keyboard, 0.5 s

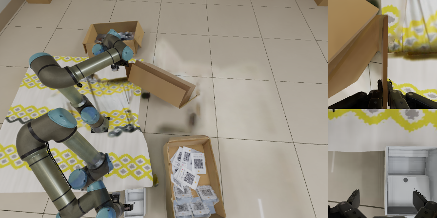R -252 1089 -136, 0 100 0, 100 0 7, 88. L -300 951 846, 33 86 38, -94 32 10, 8. Camera 1218, 0 90 43, 100 0 0

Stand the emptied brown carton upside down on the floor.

L> a14 f14 s23 i1 e1 l3 x8
